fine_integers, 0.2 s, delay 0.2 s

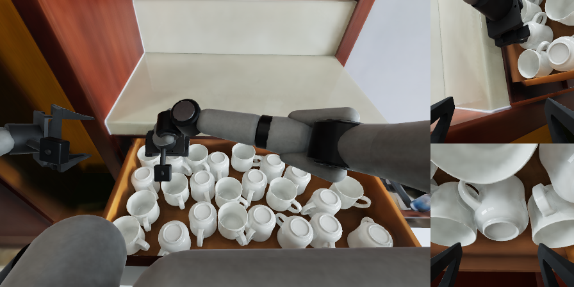R 507 183 126, 39 0 -92, 0 100 0, 76. L 424 349 272, 59 -60 -54, -55 19 -81, 87. Base. Camera 64 57 620, 70 -2 -72, -1 -100 1
50718,18287,12613,-1,27376,66,7575,42422,34859,27185,-12795,22166,-13523,8671,0,0,0

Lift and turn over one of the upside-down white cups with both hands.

50994,18157,9029,-70,26400,-113,7211,42422,34859,27185,-12802,22171,-13523,8782,-9,-14,-3
